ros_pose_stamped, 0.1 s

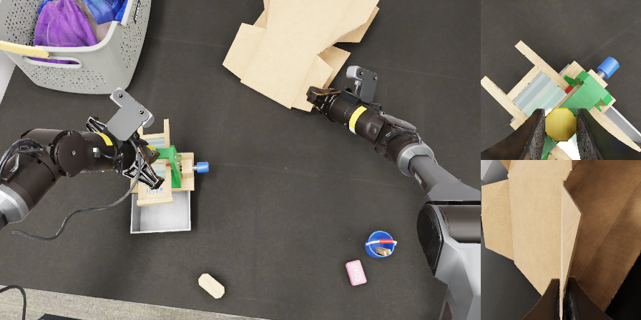R 568 -115 58, 64 61 -47, 22 -73 -65, 3. L 348 185 166, 40 -28 -87, -58 -81 0, 22. Camera 85 -12 854, 36 4 -93, 12 -99 0
right_pose: {position: {x: 0.5682, y: -0.1147, z: 0.0583}, orientation: {x: -0.857, y: 0.027, z: -0.359, w: 0.370}}
right_gripper: {position: 0.0027}
left_pose: {position: {x: 0.3478, y: 0.1846, z: 0.1656}, orientation: {x: 0.921, y: -0.297, z: 0.240, w: 0.077}}
left_gripper: {position: 0.0220}

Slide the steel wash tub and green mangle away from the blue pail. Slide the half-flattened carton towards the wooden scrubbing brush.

right_gripper: {position: 0.0000}
left_pose: {position: {x: 0.3149, y: 0.2288, z: 0.1677}, orientation: {x: 0.919, y: -0.315, z: 0.221, w: 0.082}}
left_gripper: {position: 0.0113}
